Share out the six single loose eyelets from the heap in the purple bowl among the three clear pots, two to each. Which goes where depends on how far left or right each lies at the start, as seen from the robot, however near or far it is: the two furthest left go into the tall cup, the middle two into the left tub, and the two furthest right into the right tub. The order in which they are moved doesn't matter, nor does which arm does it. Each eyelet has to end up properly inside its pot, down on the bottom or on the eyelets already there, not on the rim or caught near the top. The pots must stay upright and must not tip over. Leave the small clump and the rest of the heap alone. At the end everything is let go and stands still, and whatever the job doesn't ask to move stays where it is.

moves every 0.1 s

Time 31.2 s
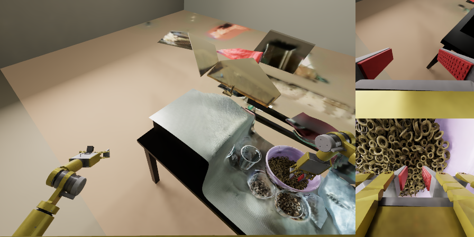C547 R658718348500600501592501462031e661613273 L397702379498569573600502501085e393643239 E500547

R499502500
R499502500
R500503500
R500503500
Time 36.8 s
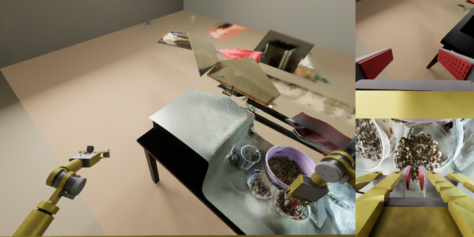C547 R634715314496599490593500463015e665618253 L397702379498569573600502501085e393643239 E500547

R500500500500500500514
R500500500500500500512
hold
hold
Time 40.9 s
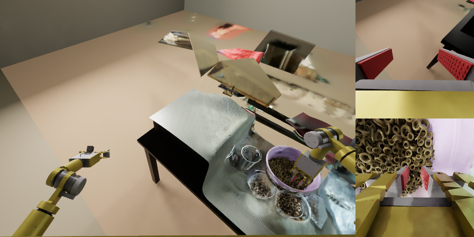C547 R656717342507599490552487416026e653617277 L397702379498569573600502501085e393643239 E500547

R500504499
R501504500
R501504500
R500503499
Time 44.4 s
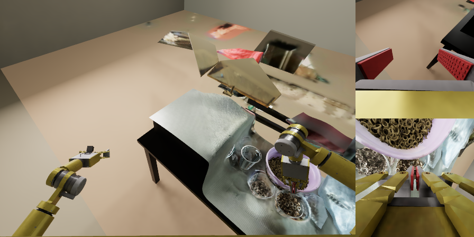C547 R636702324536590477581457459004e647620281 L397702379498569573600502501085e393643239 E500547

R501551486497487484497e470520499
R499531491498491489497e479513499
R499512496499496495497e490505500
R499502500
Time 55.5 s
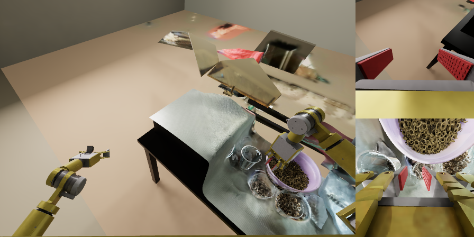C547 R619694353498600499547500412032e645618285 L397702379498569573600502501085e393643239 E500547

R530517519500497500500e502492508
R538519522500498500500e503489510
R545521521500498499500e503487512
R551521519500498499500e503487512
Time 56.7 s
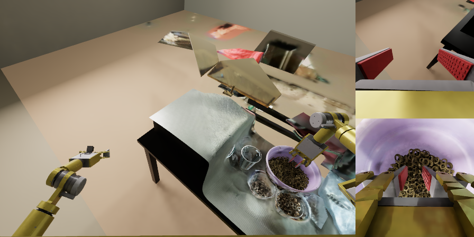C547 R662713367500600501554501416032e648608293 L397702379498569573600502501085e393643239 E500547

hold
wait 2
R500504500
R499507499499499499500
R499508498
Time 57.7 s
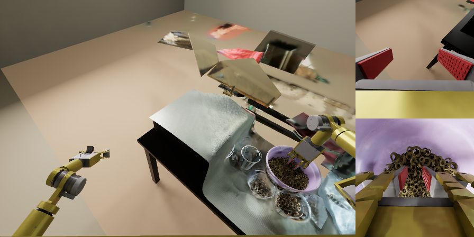C547 R662718366500600500554500416032e646608295 L397702379498569573600502501085e393643239 E500547

R499505500
R500504500
R500504500
R500504500
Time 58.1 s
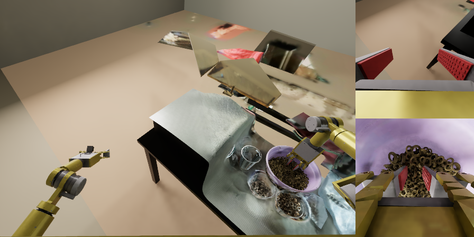C547 R662720366500600500554500416032e645608295 L397702379498569573600502501085e393643239 E500547

R500503500
R500501500500500500477
R499500500500500500477
R500500500500500500483
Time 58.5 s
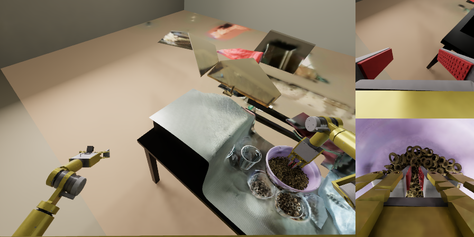C547 R662720367500600501554500416015e645608296 L397702379498569573600502501085e393643239 E500547

hold
hold
hold
R499494500500500500505
R499488500
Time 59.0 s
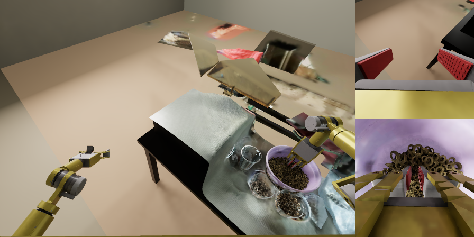C547 R661718367500600500555500417015e645608295 L397702379498569573600502501085e393643239 E500547

R501492501
R501498501
hold
hold
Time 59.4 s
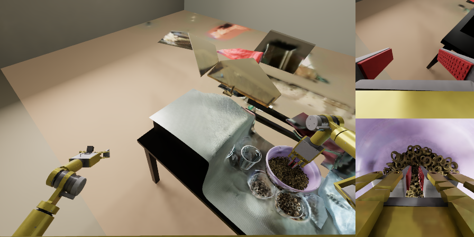C547 R662717366500600500555500417015e646608295 L397702379498569573600502501085e393643239 E500547

hold
R497498500e500500500
R487494501499500501500e500502498
R474488501e499504498
R462482499498500501500e499507495
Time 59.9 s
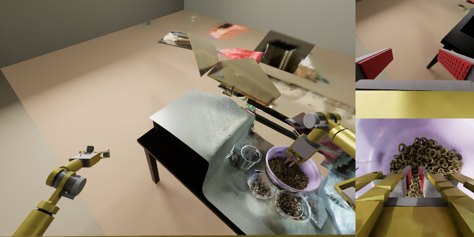C547 R654713367499600499554500416015e646609294 L397702379498569573600502501085e393643239 E500547

R453479496498499501500e498508495
R449476491498498501500e498509494
R448473484497497501500e497509493
R450472479497498500500e497509494
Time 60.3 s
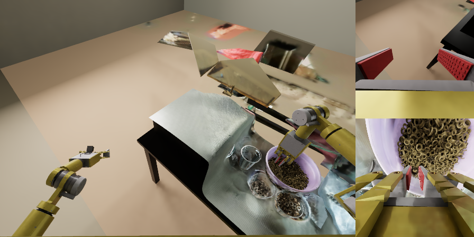C547 R633702361499600495555497417015e645613291 L397702379498569573600502501085e393643239 E500547

R454473476498498499500e497509493
R461475475498498499500e498508494
R469479476498498499500e498506495
R478484481e498505496
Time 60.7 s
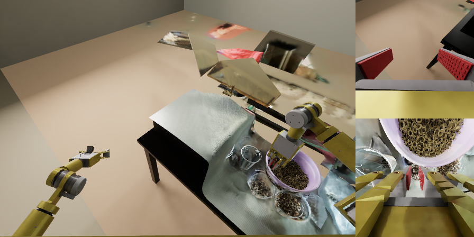C547 R618692351500600492557493418015e644616289 L397702379498569573600502501085e393643239 E500547

R487490489e499504497
R495497496e499501499
hold
hold
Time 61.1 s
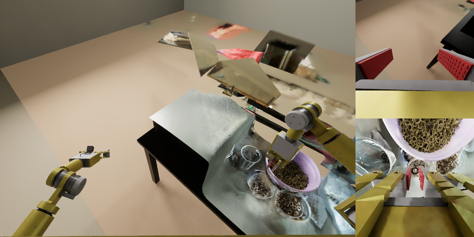C547 R616690349500600492557493418015e644617287 L397702379498569573600502501085e393643239 E500547

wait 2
R498509499501501500500e497505495
R495534496503503500500e492519482
R493559489505506501500e486531467
R494570480505507501500e484536456
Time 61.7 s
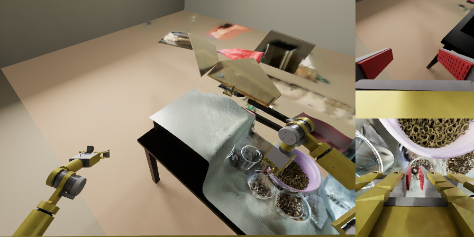C547 R614707347499600498553499415015e641625279 L397702379498569573600502501085e393643239 E500547

R497564475504506500500e484530457
R498542480502504499500e489519470
R500517490e495507488
R500503498
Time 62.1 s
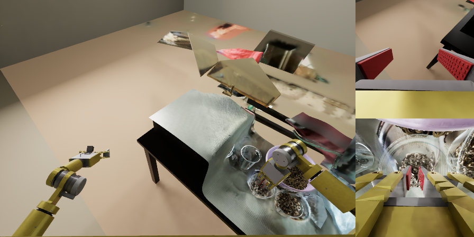C547 R613722340500600500549500413015e637632268 L397702380498569573600502501085e393643239 E500547

hold
hold
hold
R500500500500500500519
R500500500500500500519
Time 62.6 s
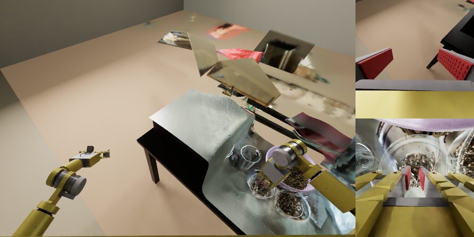C547 R613722340500600500549500413022e637632268 L397702379498569573600502501085e393643239 E500547

R500500500500500500516
R500500500500500500505
hold
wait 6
R504480503500502501500e510493505
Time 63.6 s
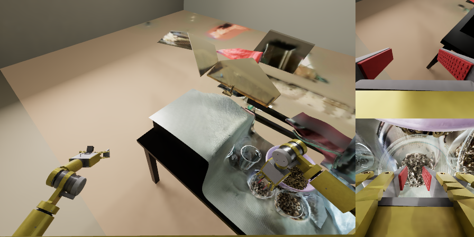C547 R613721340500600500548500412031e639631269 L397702379498569573600502501085e393643239 E500547

R512435506499507502500e530477517
R519403502498508500500e543463524
R519419497499504498500e536466520
R511464499e517484508
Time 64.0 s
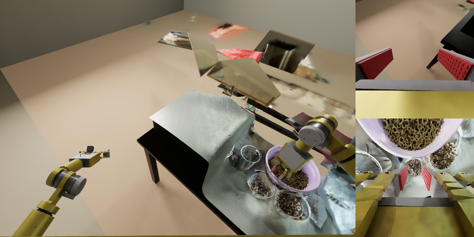C547 R620690341499600499540499408031e651621275 L397702379498569573600502501085e393643239 E500547

R503493500
hold
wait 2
R502502503500502500500e499500501
R508510513501506500500e495502502
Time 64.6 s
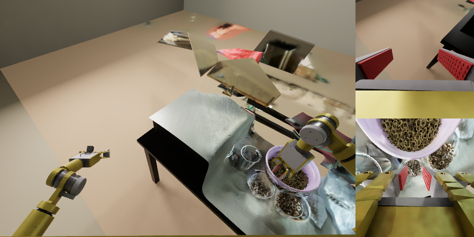C547 R621691341500600498538498408031e651620276 L397702379498569573600502501085e393643239 E500547

R517519524502511500500e491504504
R523527528502514500500e487506505
R527532527501516500500e484507506
R528534521501516500500e484506506
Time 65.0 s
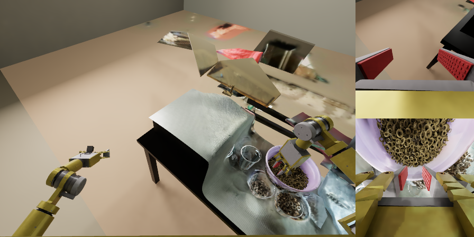C547 R631703352500600501518501402031e645622278 L397702379498569573600502501085e393643239 E500547

R525533514500514500500e485506505
R520529506499510500500e487504504
R511518503500506500500e492503503
R503507501e497501501
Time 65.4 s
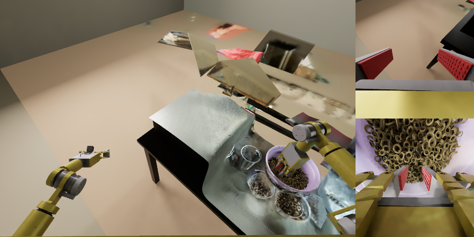C547 R638713355500600501505501400031e641624279 L397702379498569573600502501085e393643239 E500547

R500501500
hold
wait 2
R500504500
R499508500
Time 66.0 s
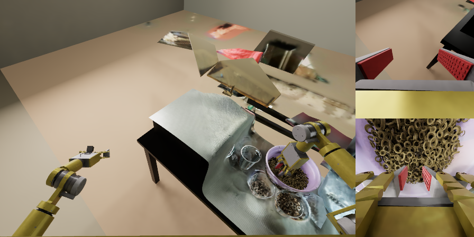C547 R638714356500600501505501400031e641624279 L397702379498569573600502501085e393643239 E500547

R499509500
R499507500
R499506500
R499506500
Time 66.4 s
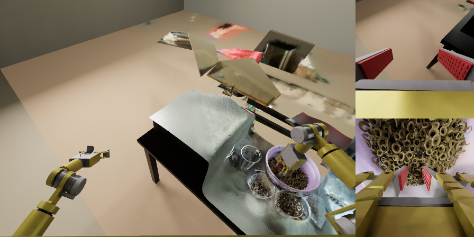C547 R638716356500600501504501400031e640625279 L397702379498569573600502501085e393643239 E500547

R500506500
R500505500
R500505500
R499504500
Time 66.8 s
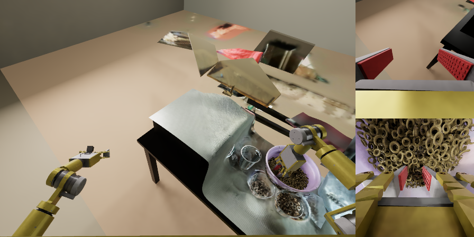C547 R638719356500600501504501400031e640625279 L397702379498569573600502501085e393643239 E500547

R500504500
R500503500
R500502500499500501478
R500501500499500501478
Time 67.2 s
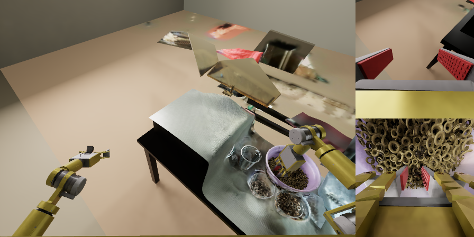C547 R638720356500600501504501400021e639625280 L397702380498569573600502501085e393643239 E500547

R500500500500500500483
hold
hold
R500500500500500500495
R500494500500500500505
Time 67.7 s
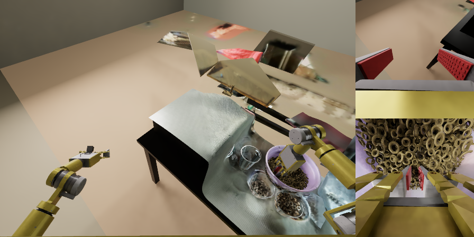C547 R638719356500600501505501400015e639624280 L397702379498569573600502501085e393643239 E500547

R500488500
R500492500
R500498500
hold
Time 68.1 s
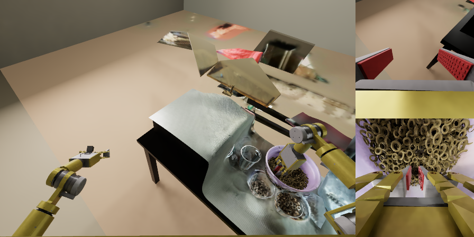C547 R637717356500600501506501400015e639624281 L397702379498569573600502501085e393643239 E500547

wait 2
R494489507500502500500e496497508
R480461523500508500500e488490524
R465429539500514501500e478481541
R460410544501516501500e472473549
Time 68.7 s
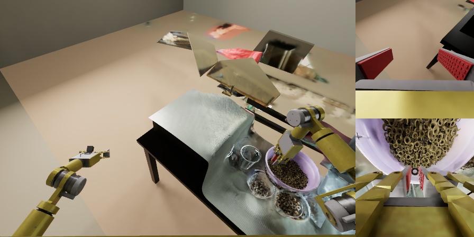C547 R628697365499600499489499401015e634619290 L397702379498569573600502501085e393643239 E500547

R464412536502515500500e474472543
R476439522502510499500e482479528
R489475510501503500500e492490512
R497496502
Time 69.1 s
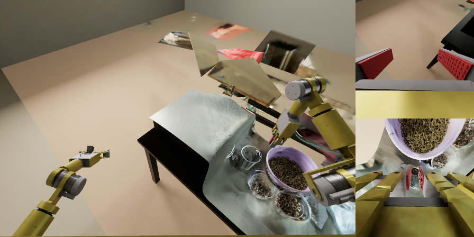C547 R620676373500600501477501403015e627612301 L397702379498569573600502501085e393643239 E500547

hold
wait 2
R489516504500504500500e492504500
R465553508500512500500e475511499
R447580506499517500500e462516497
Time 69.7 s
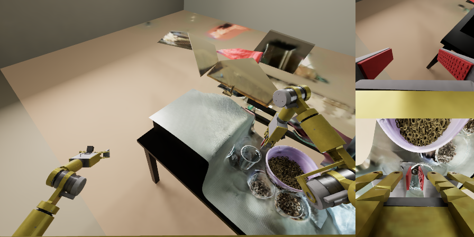C547 R611691376500600502465502406015e622615301 L397702380498569573600502501085e393643239 E500547

R454567499499513500500e467513497
R478529496499504500500e484506498
R495505498
hold
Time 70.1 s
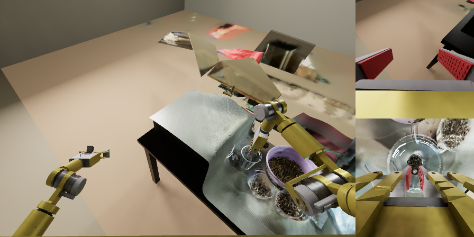C547 R602703375500600501459501409015e614618300 L397702379498569573600502501085e393643239 E500547

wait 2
R501506499
R502512498
R503514497
R503514496
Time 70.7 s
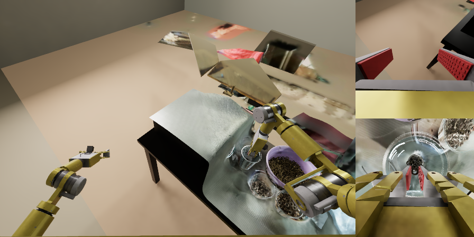C547 R602707375499600501459501409015e614618299 L397702379498569573600502501085e393643239 E500547

R502514497
R502513497
R501512498
R500513499
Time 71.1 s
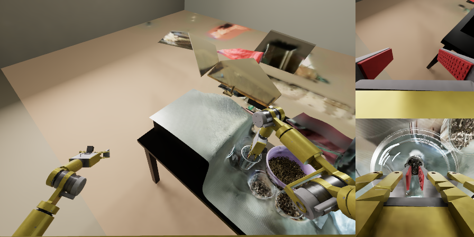C547 R603713374500600501458501409015e615619298 L397702379498569573600502501085e393643239 E500547

R500512500
R500506500500500500514
R500501500500500500506
hold
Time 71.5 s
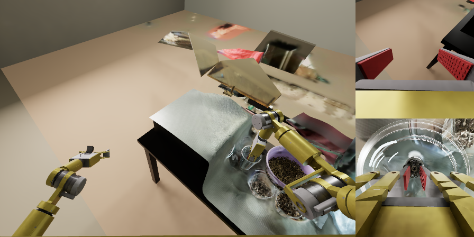C547 R604716373500600501458500409020e614619298 L397702379498569573600502501085e393643239 E500547

hold
hold
hold
R500498500
R500496500
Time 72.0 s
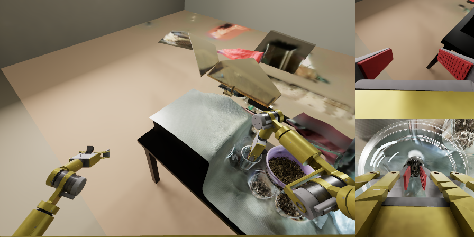C547 R604715373499600501458500409020e614619298 L397702379498569573600502501085e393643239 E500547

R500492500
R500488500
R500486500
R500486500
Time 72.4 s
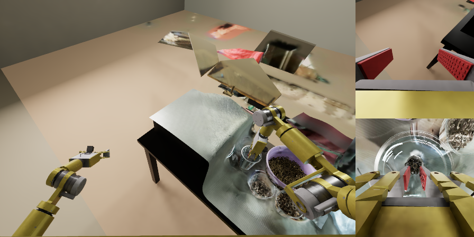C547 R603710374500600501459501409020e615619298 L397702379498569573600502501085e393643239 E500547

R500487500
R500487500501501500513
R501486500501501500513
R500486500500500500511
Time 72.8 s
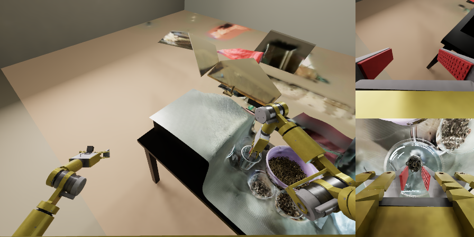C547 R603704373500600501459501409030e615620298 L397702379498569573600502501085e393643239 E500547

R500492501
R500498501
hold
hold
R509485498499500499500e510495503
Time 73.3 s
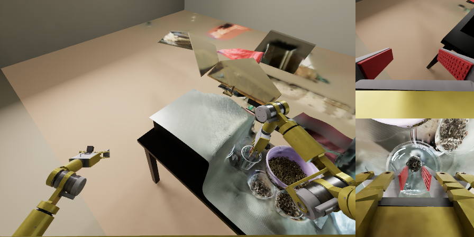C547 R604702373500600501459501409031e617618298 L397702379498569573600502501085e393643239 E500547

R528452489495498498500e531483509
R542428479493495497500e546473511
R537439481495495497500e539476507
R518473491498497498500e518488503
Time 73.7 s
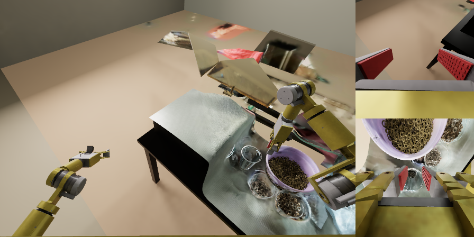C547 R617679366503600493463495407031e630611301 L397702380498569573600502501085e393643239 E500547

R504495499
hold
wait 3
R503504503500503500500e500500500
R511515510501509501500e500501499
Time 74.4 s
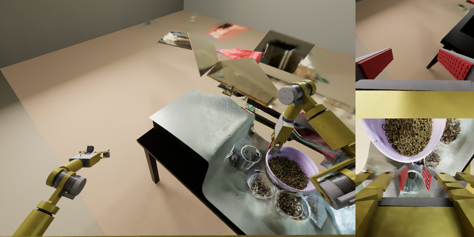C547 R619681367503600493461495408031e631610301 L397702379498569573600502501085e393643239 E500547

R522530516503516502500e501502497
R533542518504521502500e502503496
R541549515504523501500e502502497
R544551508503523500500e501502497
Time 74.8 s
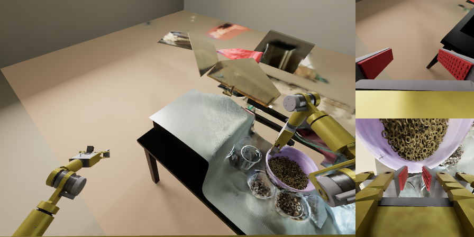C547 R632699375500600499435499424031e631611300 L397702379498569573600502501085e393643239 E500547

R541548500502521500500e500502498
R533539495501516499500e500501498
R520524495501509499500e501501499
R507509497500503500500e501500499
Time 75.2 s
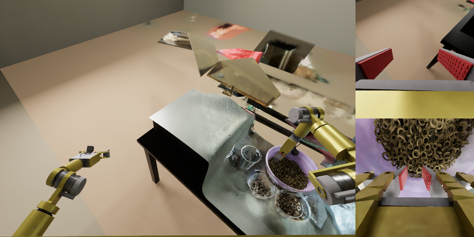C547 R644713373500600501422501438031e632612299 L397702379498569573600502501085e393643239 E500547

R501502499
hold
hold
hold
R501504500
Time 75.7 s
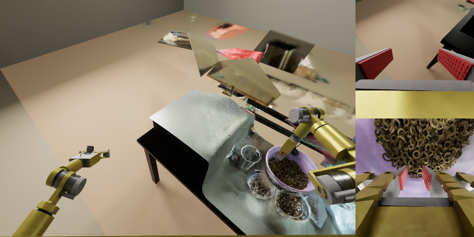C547 R645713374500600501421501438031e632612300 L397702379498569573600502501085e393643239 E500547

R501508500
R500508500
R500507500
R500507500
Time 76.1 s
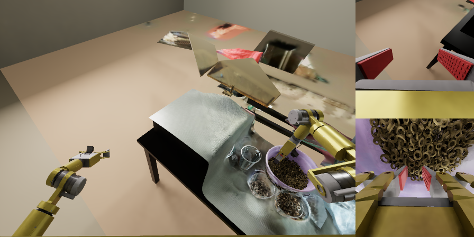C547 R645716374500600501421501439031e631611300 L397702379498569573600502501085e393643239 E500547

R500506500
R499505500
R499505500
R500505500
